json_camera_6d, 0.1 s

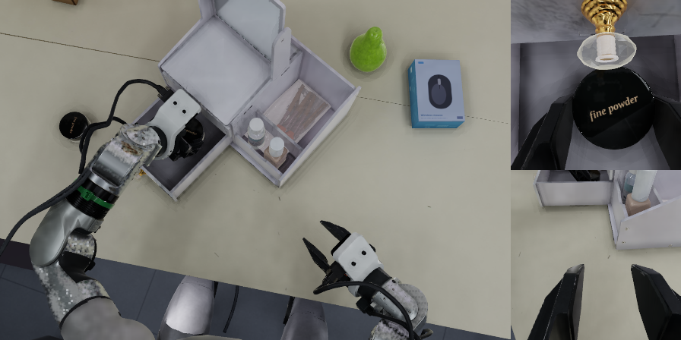R 95 100 743, -63 -54 56, 72 -67 16, 35. L -118 -67 856, 40 -21 89, 71 68 -16, 52. Camera 853, 0 -22 -98
{"right": {"position": [0.095, 0.100, 0.743], "rotation": [-0.288, -0.506, -0.813, 0.725, -0.670, 0.160], "gripper": 0.035}, "left": {"position": [-0.118, -0.067, 0.856], "rotation": [0.579, -0.698, -0.420, 0.712, 0.685, -0.157], "gripper": 0.052}}

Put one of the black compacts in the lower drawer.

{"right": {"position": [0.095, 0.100, 0.743], "rotation": [-0.289, -0.507, -0.812, 0.724, -0.671, 0.162], "gripper": 0.036}, "left": {"position": [-0.118, -0.067, 0.856], "rotation": [0.579, -0.698, -0.420, 0.712, 0.685, -0.157], "gripper": 0.062}}
